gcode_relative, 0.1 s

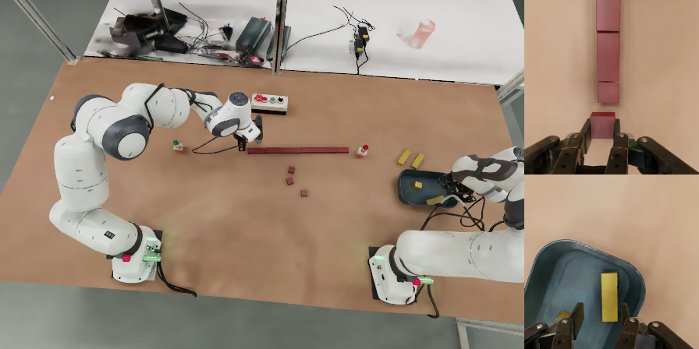R 298 -764 96, 0 0 -100, -93 -36 0, 47. L 473 137 40, -2 2 -100, -99 -12 2, 28. Camera -141 14 1178, 39 1 -92, 8 -100 2

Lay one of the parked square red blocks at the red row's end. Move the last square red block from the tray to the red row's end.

T1 G91 G1 X0.0 Y0.0 Z0.0 A0.0 B0.0 C0.0 S47.6
T2 G91 G1 X0.1 Y0.1 Z-4.0 A0.0 B0.0 C0.0 S0.2
